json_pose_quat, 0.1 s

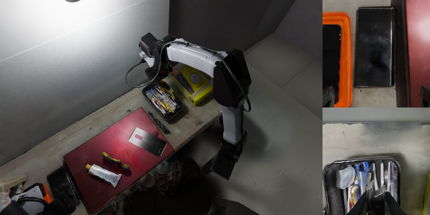R 430 -414 110, 23 -8 -97, -35 -94 0, 18. L 441 188 119, 47 -19 -86, -38 -92 0, 85. Camera 152 3 759, 25 -41 -88, -86 -52 0
{"right": {"position": [0.430, -0.414, 0.110], "rotation": [0.020, 0.977, -0.177, 0.121], "gripper": 0.018}, "left": {"position": [0.441, 0.188, 0.119], "rotation": [0.051, 0.947, -0.188, 0.256], "gripper": 0.085}}

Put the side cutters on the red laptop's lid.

{"right": {"position": [0.428, -0.381, 0.107], "rotation": [0.018, 0.981, -0.156, 0.117], "gripper": 0.004}}
